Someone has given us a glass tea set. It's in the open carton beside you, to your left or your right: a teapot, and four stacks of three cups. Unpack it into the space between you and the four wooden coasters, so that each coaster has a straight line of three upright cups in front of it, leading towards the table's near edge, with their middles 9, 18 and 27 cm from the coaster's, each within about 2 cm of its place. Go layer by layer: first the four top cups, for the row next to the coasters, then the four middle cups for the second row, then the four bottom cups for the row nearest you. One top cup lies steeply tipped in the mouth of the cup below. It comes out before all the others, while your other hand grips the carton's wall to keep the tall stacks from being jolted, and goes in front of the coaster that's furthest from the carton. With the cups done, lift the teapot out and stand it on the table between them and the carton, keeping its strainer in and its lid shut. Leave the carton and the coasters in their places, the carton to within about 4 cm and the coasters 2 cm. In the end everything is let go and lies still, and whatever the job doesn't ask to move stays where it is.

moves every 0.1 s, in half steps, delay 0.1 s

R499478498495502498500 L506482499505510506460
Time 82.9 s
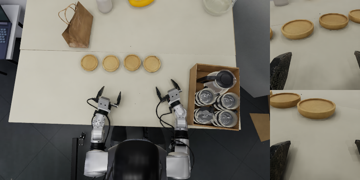C580 R535720298458523588590496544082e548698213 L468712290530521593595505469082e453698200

R500456496490502498500 L514462497511518513460
R499432489488504497500 L535452494517528521460
R499422485486504498500 L549452492519532524477
R507418479485506496500 L565462486519536524489
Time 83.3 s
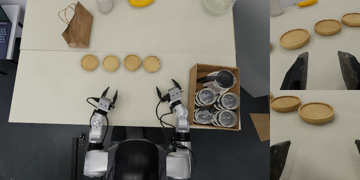C580 R535713296460529587590496543082e550697211 L471707289538518591590514459033e450698201

R512420474487506495500 L573464485520538523500
R519424471487504495500 L581470483520538523500
R525424470488502495500 L582474482519536526500
R540432472486502494500 L583476479519536526500
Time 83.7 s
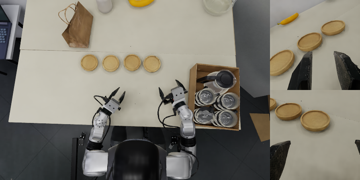C580 R537700292463537585591497541082e554695212 L484701287555515582576532444026e447697204

R548440470486500494500 L581480479519536524500
R559450471484500494500 L581482479519536524500
R566456472485500496500 L580482477519536524500
R570460475485500496500 L579482475519536526500
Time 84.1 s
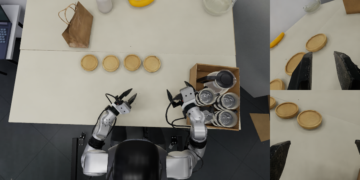C580 R545689288464546581591496542082e562690217 L499696283570514570557549434026e446698210

R575464477483500497500 L576484474519534526500
R575466475481502498500e558430483 L576484474519534524500
R575468475479504499500e553424476 L577486471517534525500
R573466471478508500500 L577486471517532525500
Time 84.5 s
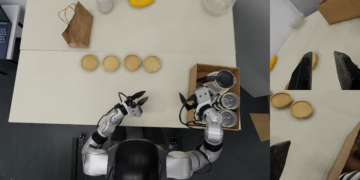C580 R557684283466557575590496543082e572679217 L513693279581517556533564431026e447698219

R571464472476510501500 L575486472519530524500
R573464471469516500500 L575490470519530524500
R573464471466520499500 L572490469519528524500
R564466476463522498500 L572492469517528525500
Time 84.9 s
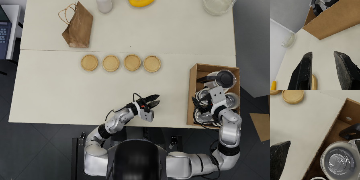C580 R569679278472571565592500539082e578663214 L527689273588523541510576435026e452697230

R555474480462524499500e500394504 L570492470517526525500
R546474489462526496500e488384512 L570492470516526523500
R538474495465526497500 L568492471516524523500
R529486495469524500500 L568492471517522525500
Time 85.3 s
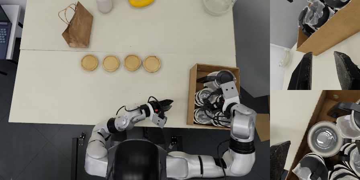C580 R578674274484587548596502528082e577644216 L540687266591531527488582444026e461694240

R524488499474524502500 L568488471519522524500
R506488517495512507500 L566488472519522524500
R494474525511504508500e498500510 L562490477517520525500
R495474522515500504500e511512499 L541496489511512517500
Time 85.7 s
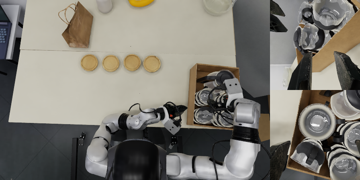C580 R582675271489594532598506516082e569626220 L553684259590541516469585457026e471688247

R504480513508502498500 L534496492509510514500
R504478513509502496500 L532496493508510512500
R505482511507502496500 L539488488508512512500
R505482511508502498500 L530494494507508510500
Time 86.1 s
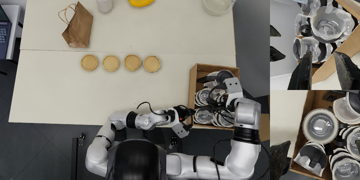C580 R581674272488593534598507517082e570628220 L560683256587548511458584466026e479682250

R504486509505502497500 L519494502504504507500
R504486509505502497500 L515496504503502505500
R503484510506502499500e505508502 L516494501504504503500
R503484510506500499500e505510502 L519492502504504503500
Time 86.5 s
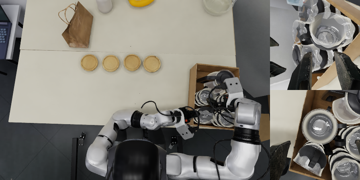C580 R581674272488593534598507516082e570628219 L563683254585552509452583470026e483679251

R504480513508500498500 L517492503504504503500
R503478514510500497500 L519490502504504503500
R503484512508502498500 L518490505504502503500
R504484509506502499500 L513488505
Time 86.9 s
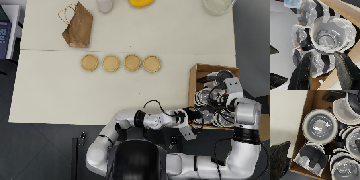C580 R581674272488593534598507517082e571629220 L566684253583555507448582475026e485677251

R503486510506502499500 L507490505
R503486510506502499500 L504490507
R504486509505502497500 L504490507
R503484510506502499500 L504490507
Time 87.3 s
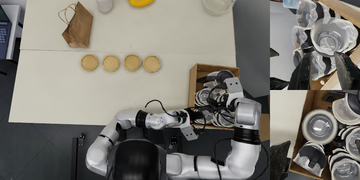C580 R581674272488593534598506517082e571629220 L567684253583556507447581475026e486676251

R503484510506502499500 L503488505
R503486510506502499500 L503488505
R503486510506502499500 L503488505
R503486510506502499500 L503488505
R503484510506502499500 L503488505
R503484510506502499500 L503492505
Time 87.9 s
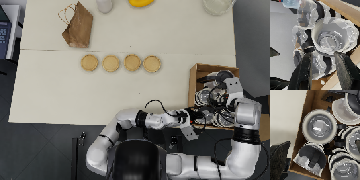C580 R581673273488593534598506517082e571629220 L567683253583555507448582475026e486675251

R504488507 L502496504
R503490505
R503490505
R501490506
R501490506
R501490506
R503490505
R501490506
R501490506
R501490506
R501490506
R501490506
R501490506
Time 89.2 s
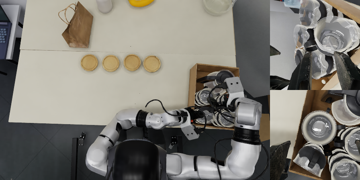C580 R581673273488593535598506516082e571629220 L567682254583555507448582475026e487675251

R503492505
R503492505
R503492505e500498500
R508492503504502498500e499498498
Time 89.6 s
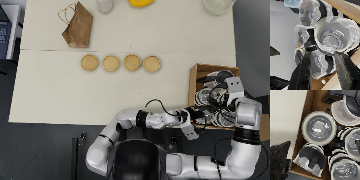C580 R581673273488593535599506516082e571629220 L567682254583555507448582475026e487675251

R514490502505504497500e500498496
R523490498505506496500e501498493
R532492493504508494500e501500493
R539494490504510494500e502500490
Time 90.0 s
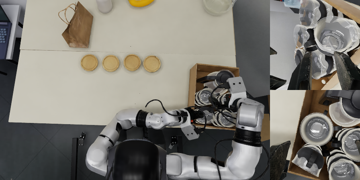C580 R583671273490592538599505515082e571629219 L567682254583555507448582475026e487675251

R545494487504512494500e504502489
R548496485505514496500e504502489
R553496481503516496500e503502488
R555498476502516495500e503502488
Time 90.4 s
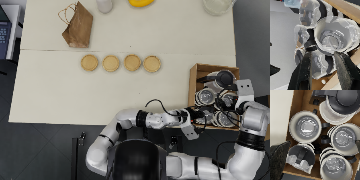C580 R589670271494591541600502509082e572629217 L567682254583555507448582475026e487675251

R558502472502516495500e505506487
R555504471502514495500e506508484
R556512464498516496500e507508488
R553514463496516497500e505508488
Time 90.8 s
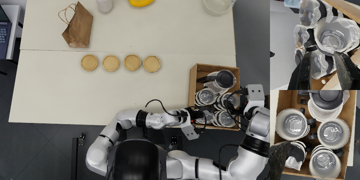C580 R597669268499590544600500502082e573630214 L567682254583555507448582475026e487675251

R552518461495514498500e506510490
R550522460495514498500e506512490
R545522460495512498500e506512490
R540528458491512500500e505512493
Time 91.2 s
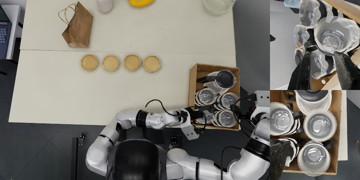C580 R604671263502589545600500495082e574632212 L567682254583555507448582475026e487675251

R537534457487510502500e507512496
R533530462489508501500e505512497
R530528465491506500500e505512497
R525528465489506501500e505512497
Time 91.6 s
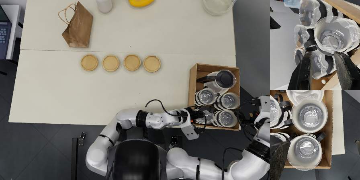C580 R609675258503591542600501491082e575634211 L567682254583555507448582475026e487675251

R522528467489504501500e506512499
R519526471489502501500e504512500
R517526472489502501500e504510500
R515524475489502501500e504508503
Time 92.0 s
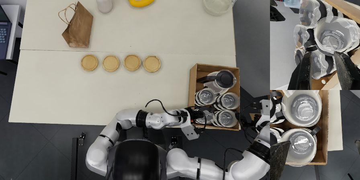C580 R612679254502592539600502491082e575636211 L567682254583555507448582475026e487675251

R511520477489502501500e503508501
R507514483491500500500e503506501
R506512486493500499500e503506501
R505510488e501504502
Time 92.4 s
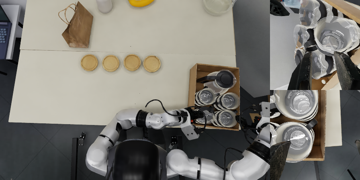C580 R613681252501594535600502490082e576637211 L567682254583555507448582475026e487675251

R505506493e501502502
R504504494
hold
hold
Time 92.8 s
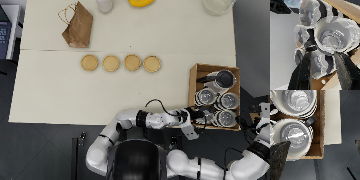C580 R613682251502594533600502490082e576637211 L567682254583555507448582475026e487675251

hold
R504502498500502500494 L513502496503502505500
R506506499501504502494 L527504491507502510500
R506508499501504502488 L541510484508502516500
R506510499501504502488 L546516484509500518500
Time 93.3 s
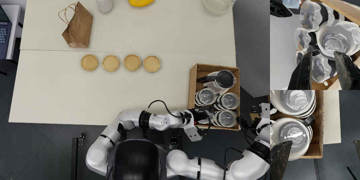C580 R614682250502594533599502489075e576637211 L571682252582557508445581478026e490672250

R506514499501504502488 L540520491509498518500
R506516499501504502488 L532522502505498515500
R504518500503504501488 L516516506503498510500
R504520500503504501488 L505512506
